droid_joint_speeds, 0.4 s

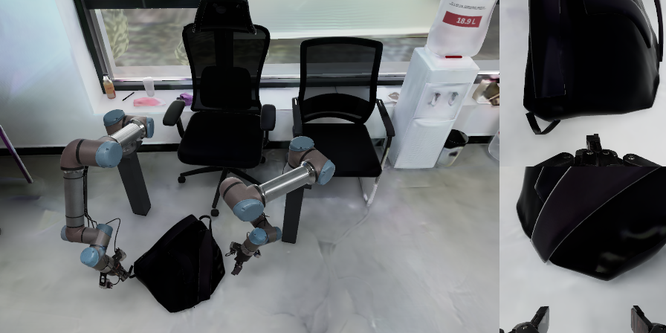R joints -134 -1 115 -226 -102 -137, -381 -244 174, -12 39 -91, 99 5 -11, 87. L joints -85 -21 82 -134 -76 -319, -594 256 264, 29 -21 -93, -61 -79 -1, 0. Camera -1384 -542 1920, 71 15 -69, 22 -98 1

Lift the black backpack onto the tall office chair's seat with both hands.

[0.00, 0.00, 0.00, -0.01, 0.00, -0.01, 0.00, 0.00, 0.01, -0.03, 0.03, 0.00, -0.02, 1.00]
